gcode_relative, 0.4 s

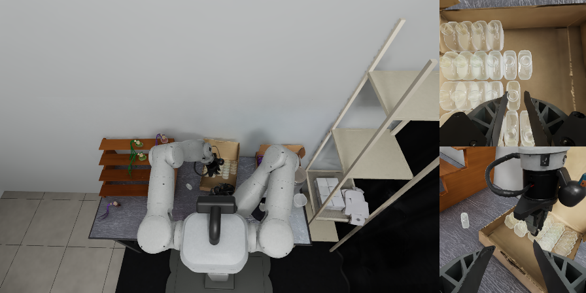R 313 23 166, 73 35 -59, 55 -81 20, 51. L 461 13 48, -1 -34 -94, -99 12 -4, 24. Camera -170 -35 1308, 54 3 -84, 3 -100 -2

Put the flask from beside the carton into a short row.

T1 G91 G1 X0.0 Y0.0 Z0.0 A0.0 B0.0 C0.0 S52.0
T2 G91 G1 X-14.0 Y1.7 Z31.4 A0.0 B0.0 C0.0 S23.4
